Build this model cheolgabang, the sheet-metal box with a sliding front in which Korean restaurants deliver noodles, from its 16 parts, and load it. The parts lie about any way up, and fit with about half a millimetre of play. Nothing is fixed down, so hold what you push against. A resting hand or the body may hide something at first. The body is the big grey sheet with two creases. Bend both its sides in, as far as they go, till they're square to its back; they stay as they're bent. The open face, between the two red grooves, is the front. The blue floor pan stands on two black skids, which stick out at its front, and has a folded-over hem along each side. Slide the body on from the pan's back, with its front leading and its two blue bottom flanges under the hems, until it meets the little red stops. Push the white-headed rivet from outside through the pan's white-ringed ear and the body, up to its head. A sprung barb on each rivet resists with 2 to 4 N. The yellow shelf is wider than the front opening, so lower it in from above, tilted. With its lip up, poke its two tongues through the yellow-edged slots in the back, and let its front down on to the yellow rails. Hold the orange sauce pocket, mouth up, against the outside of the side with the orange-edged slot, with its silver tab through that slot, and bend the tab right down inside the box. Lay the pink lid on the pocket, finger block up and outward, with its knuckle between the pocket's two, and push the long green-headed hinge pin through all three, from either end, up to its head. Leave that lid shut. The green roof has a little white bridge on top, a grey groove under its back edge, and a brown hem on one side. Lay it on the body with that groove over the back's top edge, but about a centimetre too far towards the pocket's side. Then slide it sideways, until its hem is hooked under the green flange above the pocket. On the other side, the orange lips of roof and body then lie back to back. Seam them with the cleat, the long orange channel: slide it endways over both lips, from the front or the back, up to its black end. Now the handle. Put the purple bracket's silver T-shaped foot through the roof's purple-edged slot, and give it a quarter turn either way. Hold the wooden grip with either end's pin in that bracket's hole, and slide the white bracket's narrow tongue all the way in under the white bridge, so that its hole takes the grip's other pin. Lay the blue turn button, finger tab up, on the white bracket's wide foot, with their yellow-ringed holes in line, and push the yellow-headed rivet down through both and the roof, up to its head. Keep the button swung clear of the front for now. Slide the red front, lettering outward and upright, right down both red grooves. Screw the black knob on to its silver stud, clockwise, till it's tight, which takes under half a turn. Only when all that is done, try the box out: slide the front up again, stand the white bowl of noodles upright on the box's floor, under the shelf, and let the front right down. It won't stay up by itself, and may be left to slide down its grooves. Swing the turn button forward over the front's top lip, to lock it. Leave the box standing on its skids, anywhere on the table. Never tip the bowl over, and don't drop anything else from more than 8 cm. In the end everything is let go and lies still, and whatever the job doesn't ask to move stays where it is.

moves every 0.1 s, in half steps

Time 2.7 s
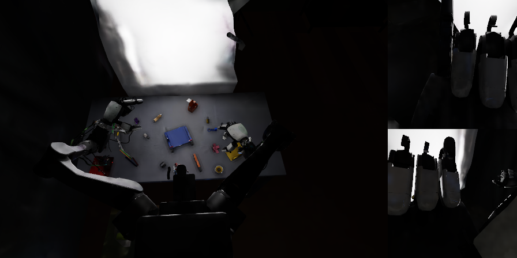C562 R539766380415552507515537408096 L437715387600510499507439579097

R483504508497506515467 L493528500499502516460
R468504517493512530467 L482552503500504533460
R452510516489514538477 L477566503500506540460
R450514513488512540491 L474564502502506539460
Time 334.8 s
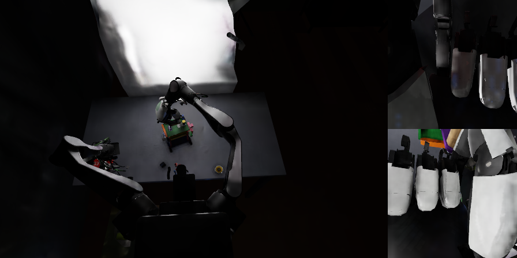C562 R476755399546571448586450509000 L368788345501598518400499507030

R507520500 L503534500
R507520500 L503524500
R507520500 L502518499
R507520500 L500516500
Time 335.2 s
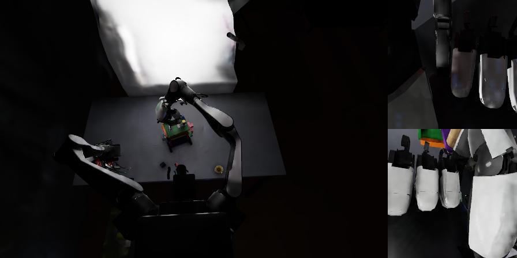C562 R476755399546571448586450509000 L369793345501598517400500507030

R507520500 L500516500
R507520500 L503518500
R507520500 L500514500502500499489
R507520500 L500510500502500499489
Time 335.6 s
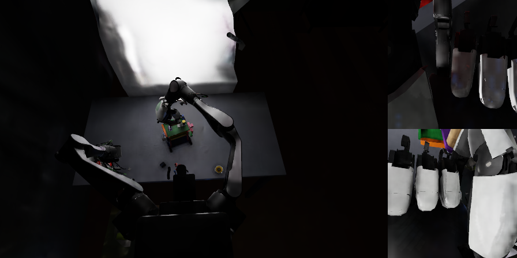C562 R476755399546571448586450509000 L368796346501598518400499508028

R507520500 L500508500500500500481
R507520500 L503510500500500500484
R507520500 L503508500500500500483
R507520500 L502504499500500500491
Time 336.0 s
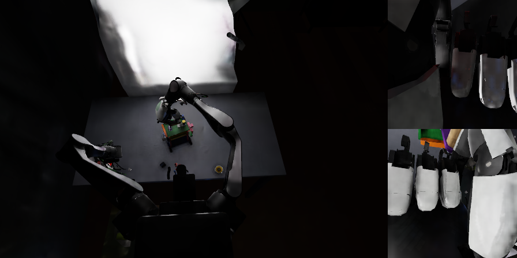C562 R476755399546571448586450509000 L368797346500598518400499508010

R507520500 L502504499500500497494
R507520500 L503504500500500497494
R507520500 L503504500500500497494
R507520500 L504504499
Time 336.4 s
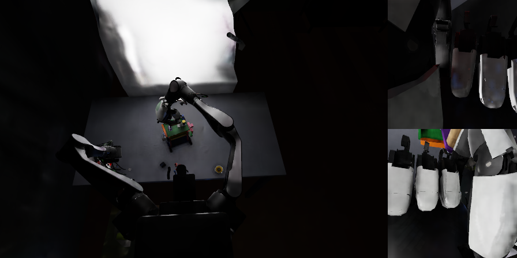C562 R476755399546571448586450509000 L368797346500598518400499508010

R507520500 L503504500
R507520500 L503502500
R507520500 L504502499
R507520500 L503502500
R507520500
R507520500
R507520500 L503502500
R507520500
R507520500 L503474498
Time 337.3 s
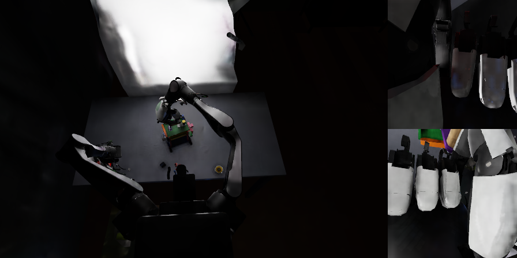C562 R476755399546571448586450509000 L368797346501598518400500508010

R507520500 L505446496
R507520500 L503426478489500498494
R507520500 L494414462480500500494
R507520500 L496426448474500495494
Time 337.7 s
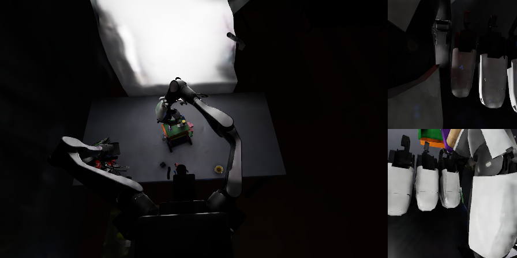C562 R476755399546571448586450509000 L372787340509599506401508510010

R507520500 L502442440468502491494
R507520500 L500464460482500496494
R507520500 L505468464484502495494
R507520500 L510460450473506491494
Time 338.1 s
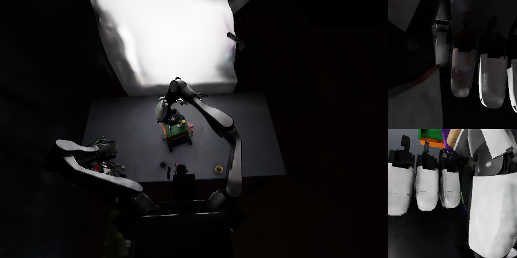C562 R476755399546571448586450509000 L375781331517598488403518513010

R507520500 L504468462481502495494
R507520500 L504466462482502493494
R507520500 L511460449473506488494
R507520500 L518452441469508483494
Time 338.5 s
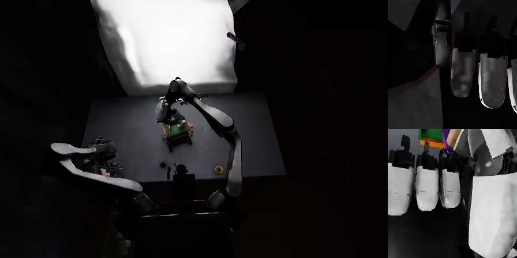C562 R476755399546571448586450509000 L379776324524593473405529514009

R507520500 L519452443471508482494
R507520500 L518452444473510481494
R507520500 L516452445474512479494
R507520500 L517452449476512478494
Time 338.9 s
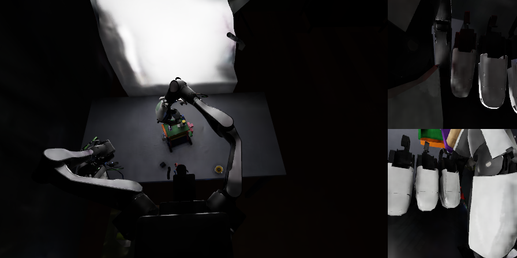C562 R476755399546571448586450509000 L385768312537578450415550516009

R507520500 L517454449477512480494
R507520500 L518456451479514479494
R507520500 L518458454477516477494
R507520500 L527486482489520478494
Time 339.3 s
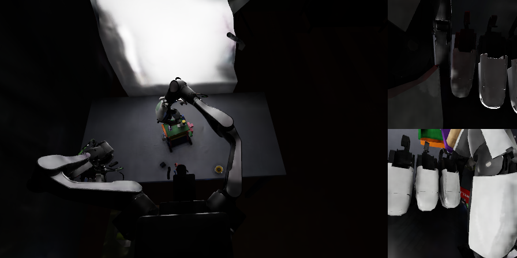C562 R476755399546571448586450509000 L389762305542563435428567518009

R507520500 L534514509498526481494
R507520500 L542532526505530484494
R507520500 L544538532508532484494
R507520500 L530526523504522489494
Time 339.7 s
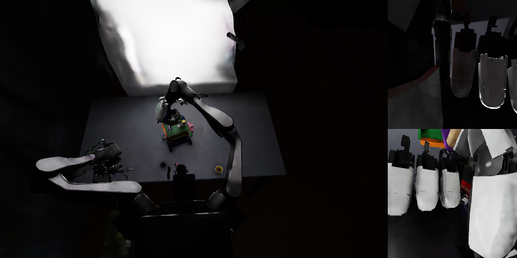C562 R476755399546571448586450509000 L397767309538561430440574532009

R507520500 L531522524506522491494
R507520500 L537524529507526490494
R507520500 L531520524507522492494
R507520500 L538520526507522490494
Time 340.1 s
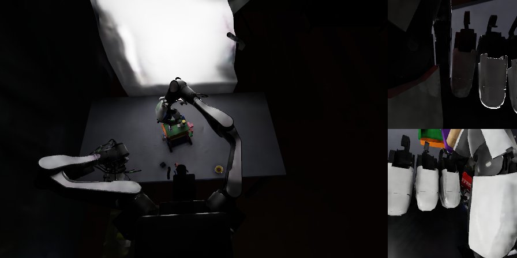C562 R476755399546571448586450509000 L406773316533562428455577545009

R507520500 L543520530510526490494
R507520500 L535514526510520493494
R507520500 L541512524508522491494
R507520500 L546512530510524490494
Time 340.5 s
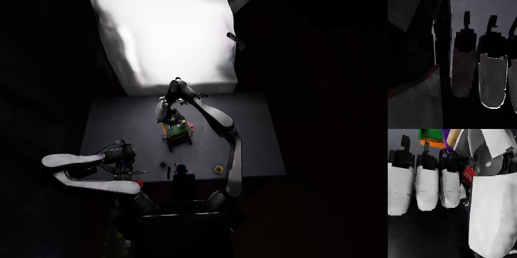C562 R476755399546571448586450509000 L415777322527564429469576557009

R507520500 L538510526510520493494
R507520500 L545508526510520490494
R507520500 L550506530512524489494
R507520500 L542506526511520492494
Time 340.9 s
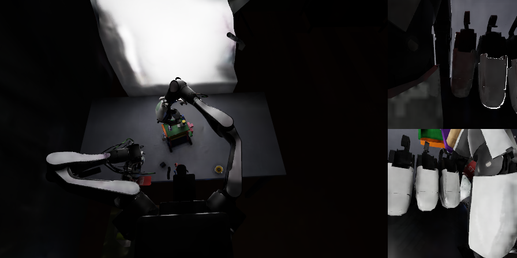C562 R476755399546571448586450509000 L425779327524568430485574566009

R507520500 L547504525513520490494
R507520500 L551500527514524489494
R507520500 L544498524514520492494
R507520500 L549496521513520490494
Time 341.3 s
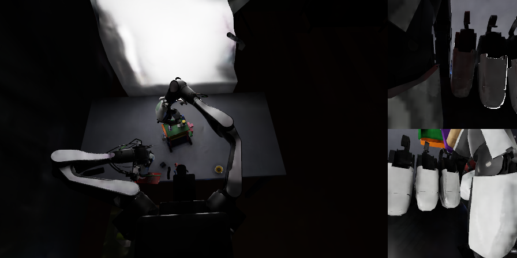C562 R476755399546571448586450509000 L436779332521571433502568573009

R507520500 L554494524514522489494
R507520500 L547494522514518492494
R507520500 L550492522514518492494
R507520500 L555488523516522491494
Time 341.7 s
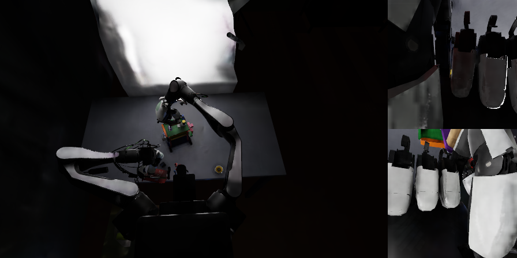C562 R476755399546571448586450509000 L447778336519576437517560578009

R507520500 L549488521516520491494
R507520500 L550486520516522491494
R507520500 L554484524518524491494
R507520500 L540486522516518495494
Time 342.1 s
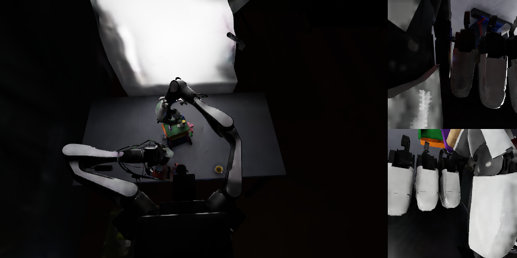C562 R476755399546571448586450509000 L459775340517580443534550580009

R507520500 L538486526519522498494
R507520500 L541486534524526499494
R507520500 L538486549530528503494
R507520500 L528488554529528508494
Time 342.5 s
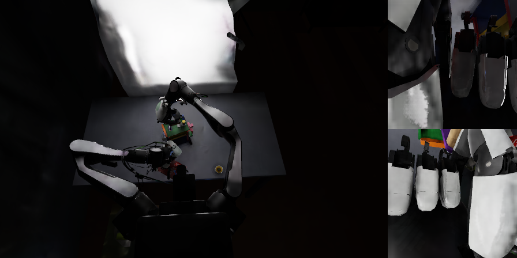C562 R476755399546571448586450509000 L467773346508588453550537578009

R507520500 L522488556531526511494
R507520500 L524486557531526511494
R507520500 L527482555531524511494
R507520500 L528480554531522511494
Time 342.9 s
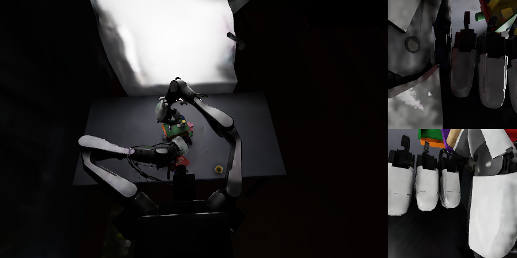C562 R476755399546571448586450509000 L473771356495595471563526573009

R507520500 L533474553534524512494
R507520500 L536472551536524511494
R507520500 L538468549536522511494
R507520500 L539468548536520511494
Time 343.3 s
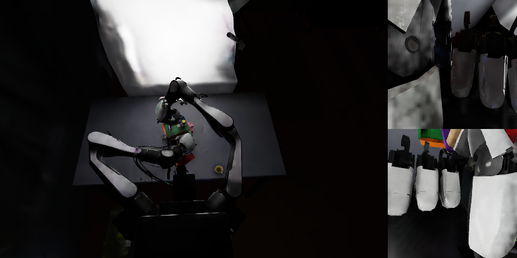C562 R476755399546571448586450509000 L482765365486599494575514565009

R507520500 L529476548535518513494
R507520500 L520482550535516516494
R507520500 L510488550534512522494
R507520500 L507490552534512522494
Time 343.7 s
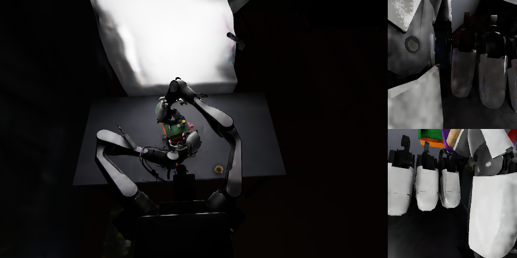C562 R476755399546571448586450509000 L487762374477595519582509557009

R507520500 L508490547534512522494
R507520500 L508488544535510523494
R507520500 L512486539535510523494
R507520500 L514486535534510522494
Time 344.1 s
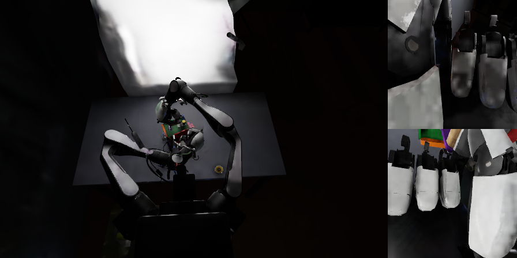C562 R476755399546571448586450509000 L490761380467586539586510550009

R507520500 L517484529536510521494
R507520500 L518482527536510521494
R507520500 L520482520536510521494
R507520500 L519480515536510521494
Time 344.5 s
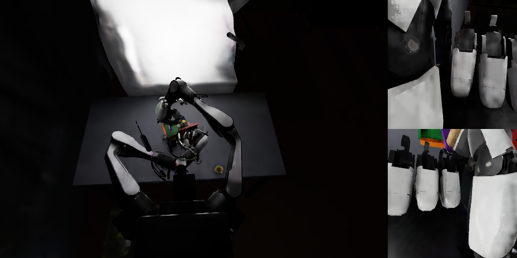C562 R476755399546571448586450509000 L495759385461567563590512543009

R507520500 L523478510537510519494
R507520500 L524480505537510519494
R507520500 L522474499539508518494
R507520500 L518470497538508516494
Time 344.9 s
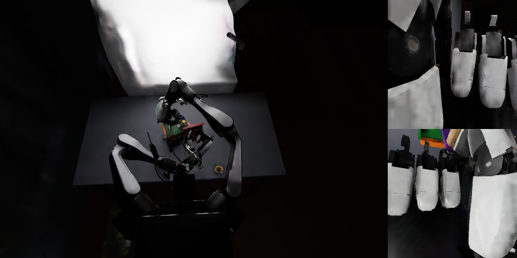C562 R476755399546571448586450509000 L501756385461545580592515537009

R507520500 L487438500540504507494
R507520500 L458408504544500499494
R507520500 L429400506546496495494
R507520500 L415410504544494494494
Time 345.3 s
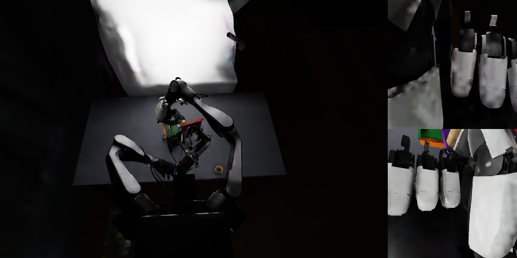C562 R476755399546571448586450509000 L497742384464523590593504536009

R507520500 L424458505528494497494
R507520500 L436496509514494499494
R507520500 L450514508507494502494
R507520500 L461510505507494502494
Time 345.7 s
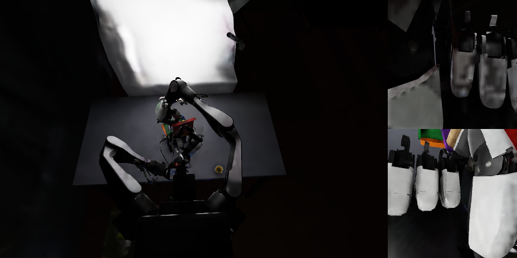C562 R476755399546571448586450509000 L488742384464519592593501536009

R507520500 L468504504507494502494
R507520500 L471500505507494500494
R507520500 L472500506507494500494
R507520500 L474498505507494500494
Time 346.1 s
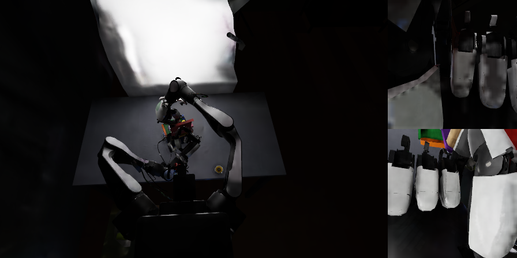C562 R476755399546571448586450509000 L485745384464518592593501536009

R507520500 L474498505506494501494
R507520500 L474498505506496501494
R507520500 L476496505506496501494
R507520500 L484492505507496500494
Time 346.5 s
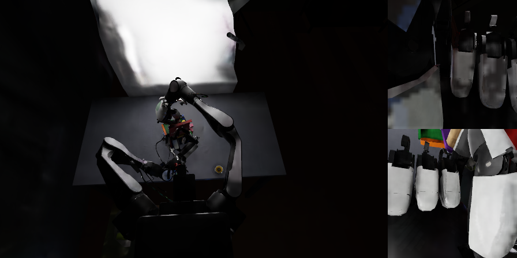C562 R476755399546571448586450509000 L483747384464518592593502536009

R507520500 L488490504506494498494
R507520500 L488488504506494498494
R507520500 L488488504504496499494
R507520500 L488488504504496499494
